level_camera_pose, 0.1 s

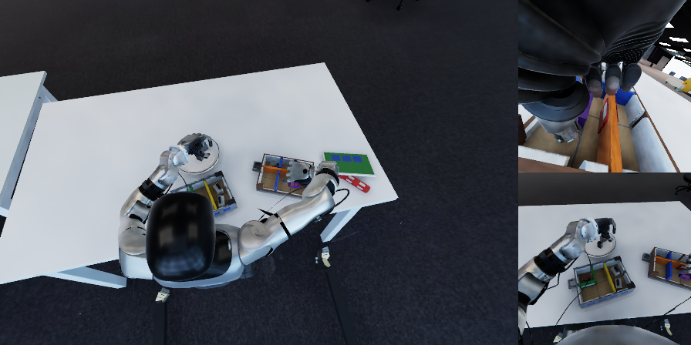R 130 796 422, 6 97 23, 98 -2 -20, 40, tips -14 -70 135, -14 -124 133, 0 -81 80, 14 -82 76, 29 -85 72. L -180 712 504, 53 84 9, 11 -18 98, 27, tips -7 72 134, -10 113 132, 0 80 80, 14 84 74, 31 84 74. Camera 831, 0 87 50, 100 0 0
R532699356506597523598498480040t500500500i500500500m500500500r500500500l500500500 L455678376553584509511482598027t500500500i500500500m500500500r500500500l500500500

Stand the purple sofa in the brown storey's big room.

R532701356506597524598499480000t500501500 L455678376553584509511482598032t500501500i500499500
